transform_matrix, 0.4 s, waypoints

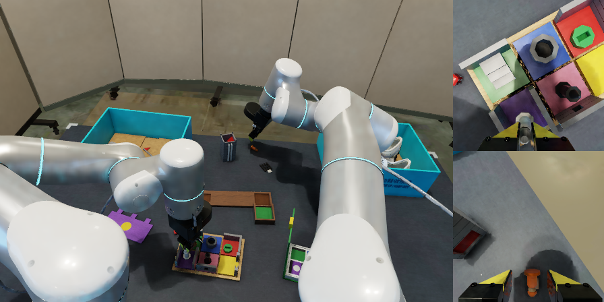R 1070 -76 73, 16 27 -95, 86 -52 -1, 36. L 511 124 74, 1 0 -100, -57 -82 0, 12. Camera 15 -3 911, 75 3 -66, 7 -100 4
right matrix: 0.493 0.855 0.158 1.070 0.811 -0.518 0.273 -0.076 0.315 -0.007 -0.949 0.073; gripper: 0.036
left matrix: 0.820 -0.572 0.007 0.511 -0.572 -0.820 -0.004 0.124 0.008 0.000 -1.000 0.074; gripper: 0.012

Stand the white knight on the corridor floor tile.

right matrix: 0.498 0.852 0.162 1.073 0.811 -0.523 0.261 -0.077 0.307 0.002 -0.952 0.061; gripper: 0.037
left matrix: 0.821 -0.571 0.007 0.512 -0.571 -0.821 -0.006 0.124 0.009 0.001 -1.000 0.075; gripper: 0.000
